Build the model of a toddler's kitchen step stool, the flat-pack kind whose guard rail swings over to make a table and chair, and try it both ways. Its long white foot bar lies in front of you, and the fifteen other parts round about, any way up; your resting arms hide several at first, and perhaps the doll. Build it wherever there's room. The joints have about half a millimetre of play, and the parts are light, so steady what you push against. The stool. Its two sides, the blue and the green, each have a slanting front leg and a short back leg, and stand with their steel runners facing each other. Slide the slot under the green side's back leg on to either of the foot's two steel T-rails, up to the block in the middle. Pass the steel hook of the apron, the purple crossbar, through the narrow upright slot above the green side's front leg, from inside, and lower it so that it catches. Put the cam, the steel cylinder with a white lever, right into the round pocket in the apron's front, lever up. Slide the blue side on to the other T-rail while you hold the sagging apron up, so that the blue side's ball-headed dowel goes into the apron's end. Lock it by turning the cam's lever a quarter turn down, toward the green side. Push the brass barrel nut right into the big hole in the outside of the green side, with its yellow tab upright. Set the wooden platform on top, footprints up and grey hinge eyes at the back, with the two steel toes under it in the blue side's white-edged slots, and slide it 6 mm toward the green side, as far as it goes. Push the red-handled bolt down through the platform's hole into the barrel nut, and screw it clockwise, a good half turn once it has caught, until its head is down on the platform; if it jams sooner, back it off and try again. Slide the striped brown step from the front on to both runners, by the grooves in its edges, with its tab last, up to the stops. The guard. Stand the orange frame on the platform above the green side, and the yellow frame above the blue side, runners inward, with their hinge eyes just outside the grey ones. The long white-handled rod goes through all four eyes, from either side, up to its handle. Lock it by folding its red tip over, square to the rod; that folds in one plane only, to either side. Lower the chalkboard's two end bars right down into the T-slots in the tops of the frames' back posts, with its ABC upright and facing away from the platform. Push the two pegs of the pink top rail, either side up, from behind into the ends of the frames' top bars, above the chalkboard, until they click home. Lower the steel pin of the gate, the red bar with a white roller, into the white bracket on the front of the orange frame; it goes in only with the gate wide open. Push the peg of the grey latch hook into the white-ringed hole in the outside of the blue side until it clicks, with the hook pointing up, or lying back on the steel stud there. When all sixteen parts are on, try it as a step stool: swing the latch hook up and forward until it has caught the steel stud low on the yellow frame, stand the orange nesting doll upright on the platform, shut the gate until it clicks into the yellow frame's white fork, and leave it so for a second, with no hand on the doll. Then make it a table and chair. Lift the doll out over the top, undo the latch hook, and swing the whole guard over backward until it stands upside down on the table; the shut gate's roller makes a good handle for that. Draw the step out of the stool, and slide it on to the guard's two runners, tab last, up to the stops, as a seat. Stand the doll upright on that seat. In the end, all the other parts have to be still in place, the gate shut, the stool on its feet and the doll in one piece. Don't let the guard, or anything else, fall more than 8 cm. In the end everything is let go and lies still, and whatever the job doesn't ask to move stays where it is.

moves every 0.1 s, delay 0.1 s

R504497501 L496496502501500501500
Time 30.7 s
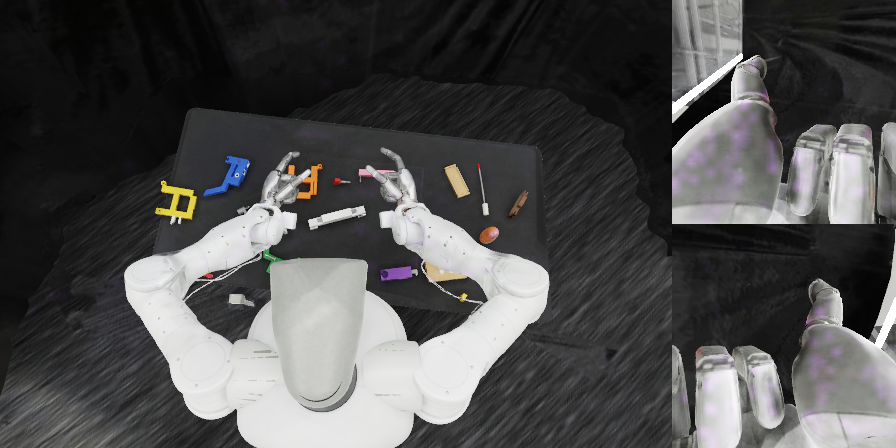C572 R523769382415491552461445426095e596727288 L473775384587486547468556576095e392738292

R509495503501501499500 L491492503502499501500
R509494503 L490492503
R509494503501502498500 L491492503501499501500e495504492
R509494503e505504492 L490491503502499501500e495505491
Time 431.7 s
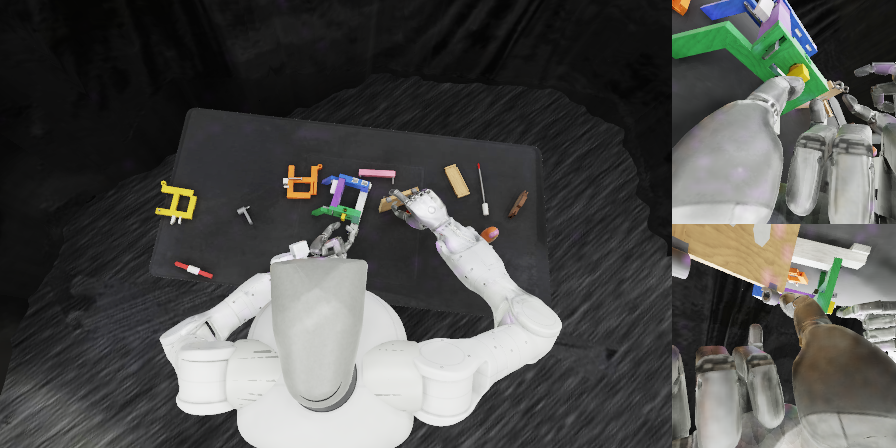C572 R540791364443562554521575437034e603738268 L502800347536483592592493462017e405771262

R507491498495501495500
R507494503492502491500
R506500506488503489500
R505502506487503488500
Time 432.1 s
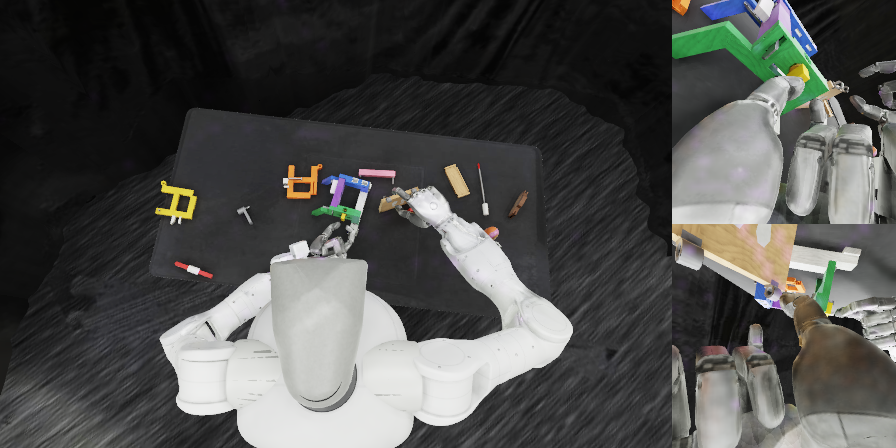C572 R542789364451573548526565429034e605734266 L502800347536483592592493462017e405771262

R505503506488502488500
R503501504494501493500
R502501504494502493500
R503503505491502491500
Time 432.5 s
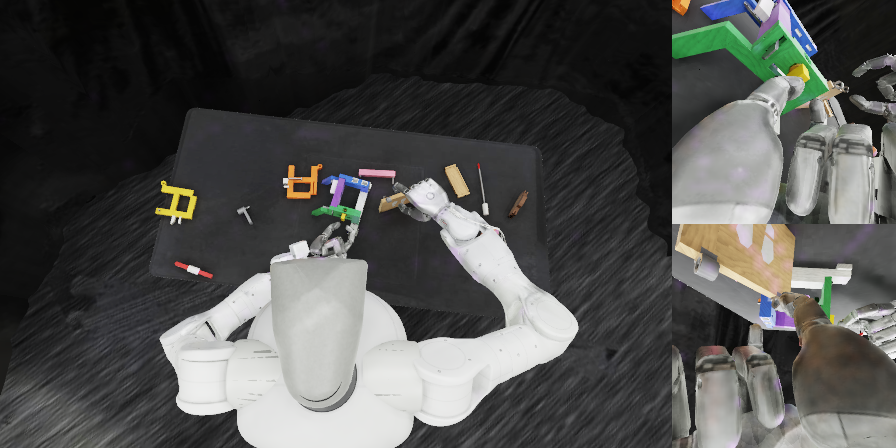C572 R544790366463585537532549419035e606731268 L502800347536483592592493462017e405771262

R502501505492501492500
R502502504493501493500
R502502504493502493500
R502501504493502493500
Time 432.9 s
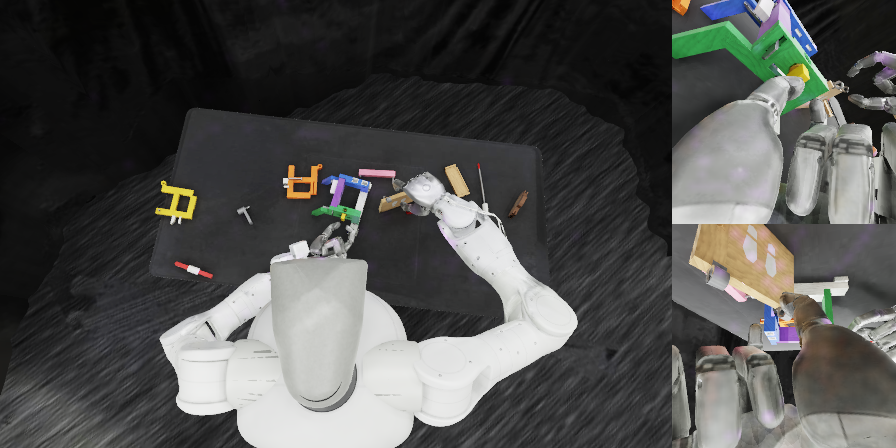C572 R545791367474593527535535413035e605730272 L502800347536483592592493462017e405771262

R502501504495501494500
R502501504495501495500
R501501503495501495500
R501501503495501495500
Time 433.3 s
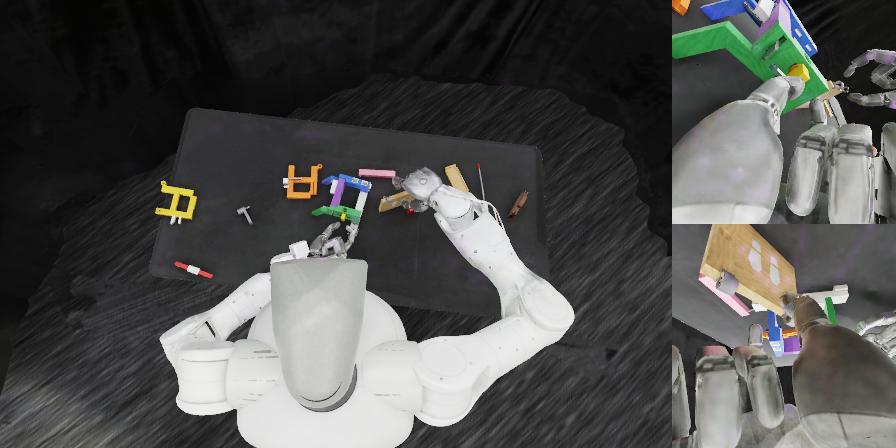C572 R546792369483597519536524410035e604729275 L502800347536483592592493462017e405771262

R501501503495501495500
R501501503495501496500
R501501501497500498500
R501501501497500497500
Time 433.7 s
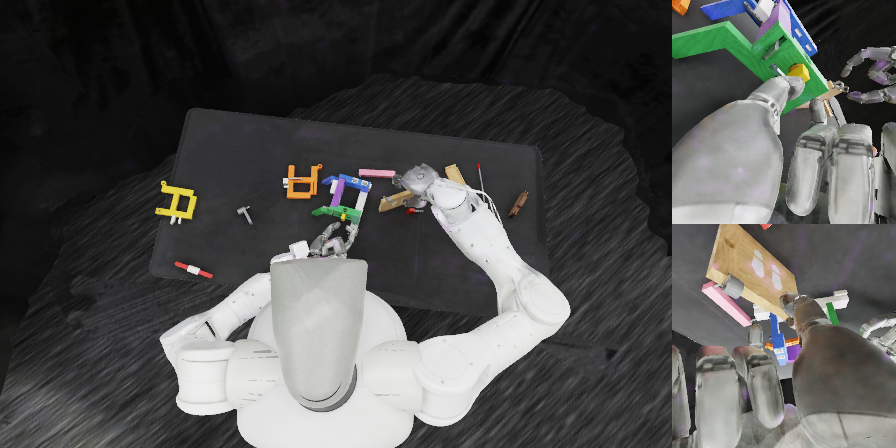C572 R547793370489599512535515408035e602729278 L502800347536483592592493462017e405771262

R501501502496501495500
R501500503495501495500
R502501503495501495500
R501501503496501496500
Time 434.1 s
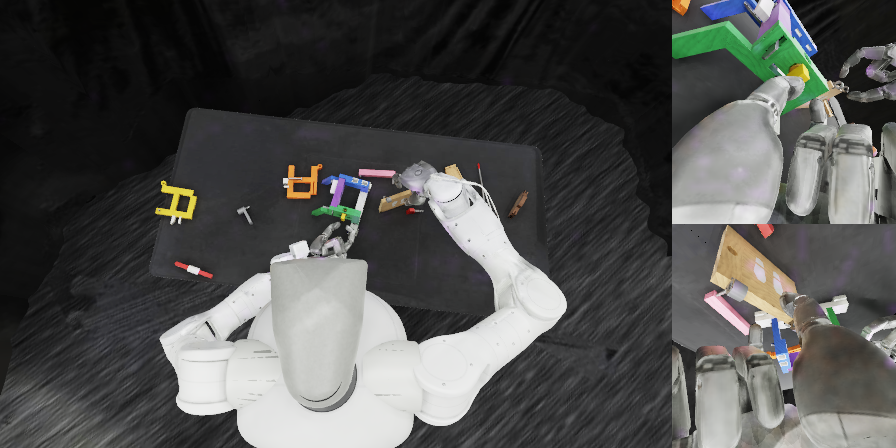C572 R548793371496600505535506407035e601729281 L502800347536483592592493462017e405771262

R500501502497501497500
R500501502497500497500
hold
hold
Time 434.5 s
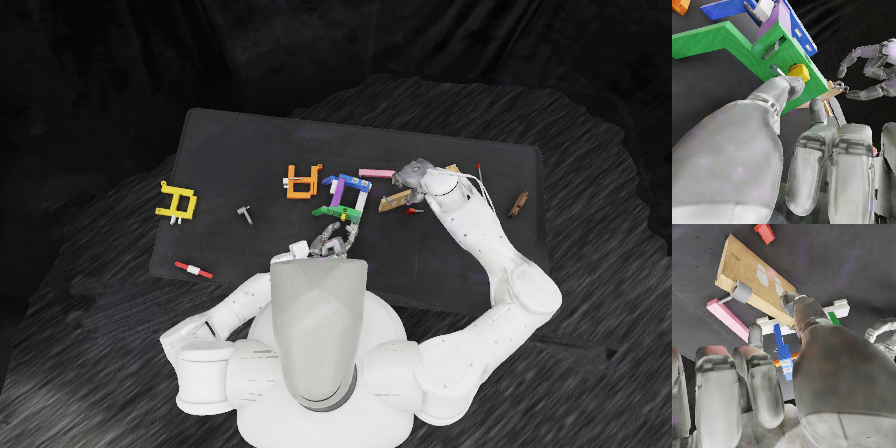C572 R548794371500600500534500406035e599729283 L502800347536483592592493462017e405771262

hold
hold
R500504500
R500509501
R500513500
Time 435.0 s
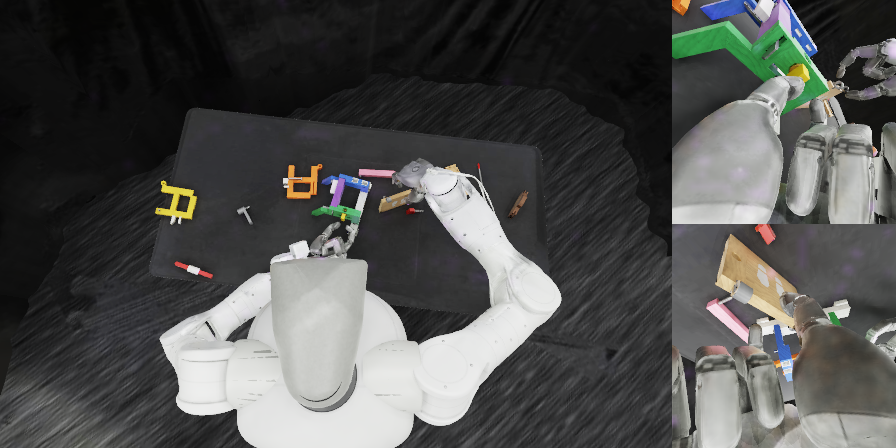C572 R548795372501600500534500406035e598729284 L502800347536483592592493462017e405771262

R500514500
R500514500
R499510500
R499509500501500500496
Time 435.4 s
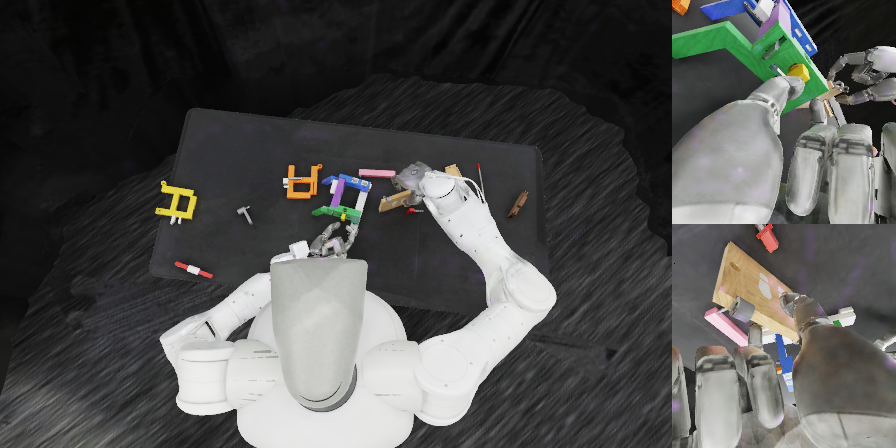C572 R548800372501600500535500406035e597731284 L502800347536483592592493462017e405771262

R499511500
R500509500
R499504500500500500493
R498503500500500500493
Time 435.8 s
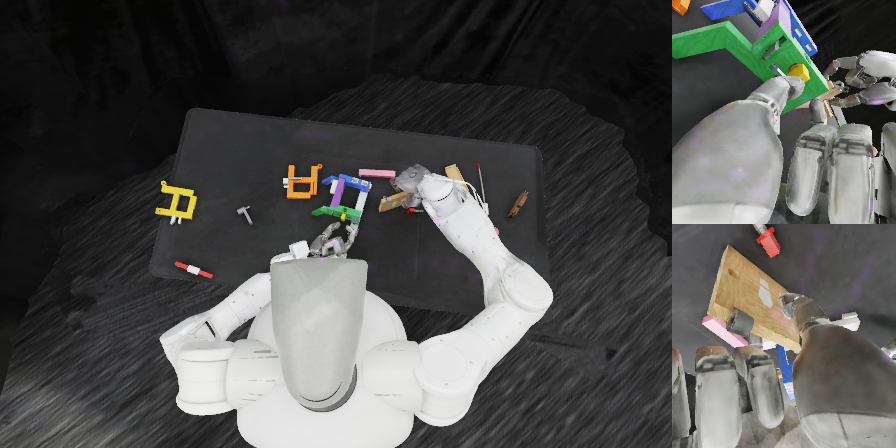C572 R548803372501600501535501406031e596732284 L502800347536483592592493462017e405771262

R498503500500500500490
R498502500500500500493
R499501500500501500494
R499501500
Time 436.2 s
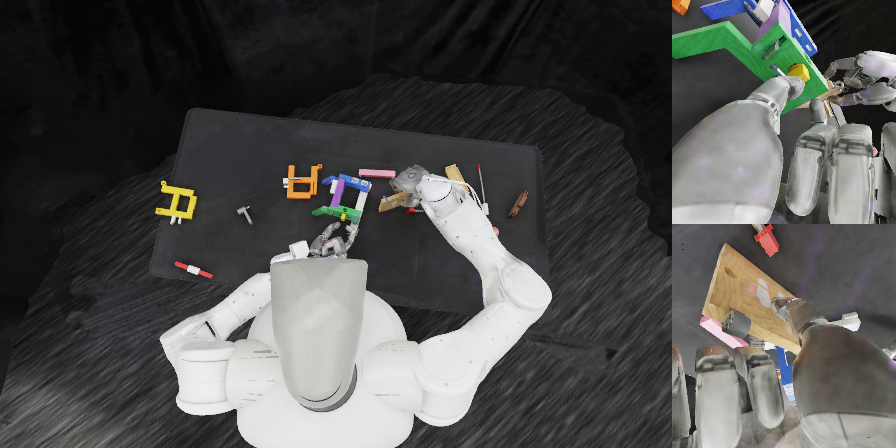C572 R547804372500600501534501406017e596733285 L502800347536483592592493462017e405771262

R499501500500500500485
R499500500500500500487
R500500500500500500493
R500500500500500500493
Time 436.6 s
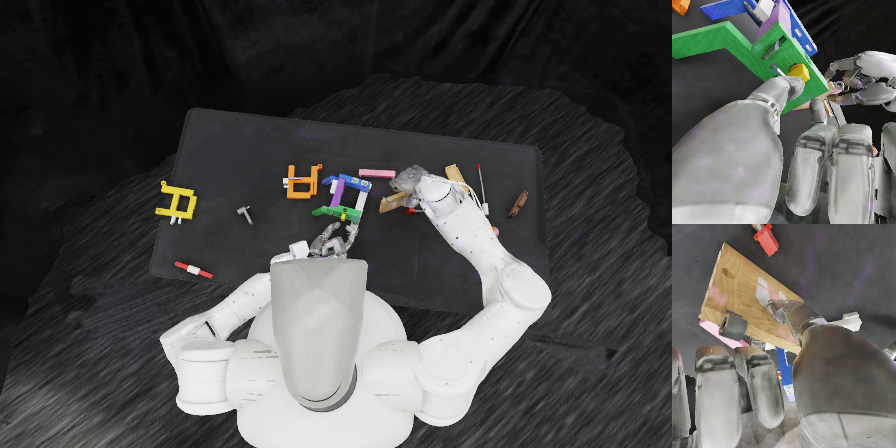C572 R547804372500600501534501406010e596733285 L502800347536483592592493462017e405771262

R500500500500500500493
R500496500
R500492500
R500487501
R500486501
R500485501
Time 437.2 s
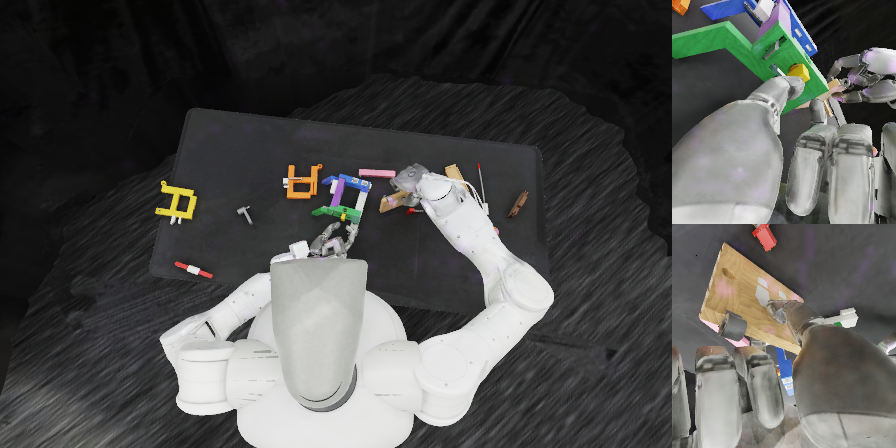C572 R547801372501600501534501406010e597732284 L502800347536483592592493462017e405771262

R500490500e503491502
R500492500e502492502
R501492501
R501495501
